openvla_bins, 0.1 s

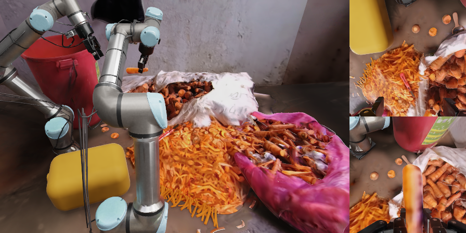R -180 -257 1157, -29 64 72, 20 -69 69, 28. L -378 -296 1082, 39 82 43, -10 -42 90, 87. Camera 982, 0 -80 -61

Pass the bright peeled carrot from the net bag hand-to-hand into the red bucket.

118 128 123 128 122 124 0 128 128 128 128 128 128 254
